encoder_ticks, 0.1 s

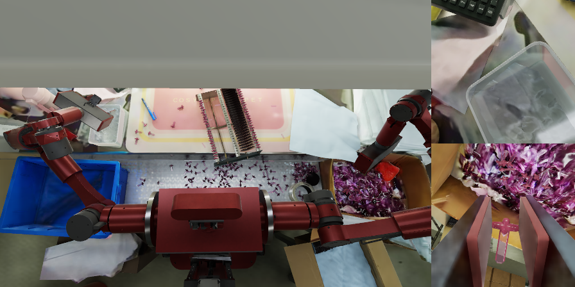R joints 68 34 -49 -102 131 123 1, 189 -587 225, -43 -14 -89, 53 -84 -13, 17. L joints -18 51 -40 -121 -93 120 -40, 448 413 279, 58 -2 -81, -50 -80 -34, 92. Torso joints 386. Base. Camera 65 -20 1036, 28 0 -96, -2 -100 0
2821,2430,1496,891,3542,3447,2057,17,1849,2626,1587,672,994,3419,1589,92,386,0,0,2048

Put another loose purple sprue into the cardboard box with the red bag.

2872,2382,1450,843,3494,3450,2106,0,1848,2626,1587,672,994,3419,1589,92,386,0,0,2051
